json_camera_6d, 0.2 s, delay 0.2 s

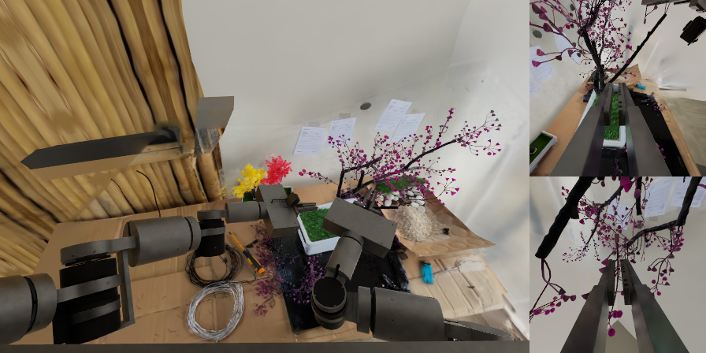R 276 43 647, 53 -62 57, -85 -39 37, 7. L 136 87 722, 93 -2 37, 27 70 -66, 6. Base. Camera 911, -1 -68 -73
{"right": {"position": [0.276, 0.043, 0.647], "rotation": [0.005, 0.682, 0.732, -0.846, -0.387, 0.366], "gripper": 0.007}, "left": {"position": [0.136, 0.087, 0.722], "rotation": [0.244, -0.715, -0.656, 0.274, 0.699, -0.660], "gripper": 0.006}, "base": [0.000, 0.000, 0.000]}

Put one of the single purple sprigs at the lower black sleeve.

{"right": {"position": [0.277, 0.045, 0.650], "rotation": [0.005, 0.682, 0.732, -0.846, -0.387, 0.366], "gripper": 0.000}, "left": {"position": [0.136, 0.087, 0.722], "rotation": [0.244, -0.716, -0.655, 0.274, 0.698, -0.661], "gripper": 0.006}, "base": [0.000, 0.000, 0.000]}
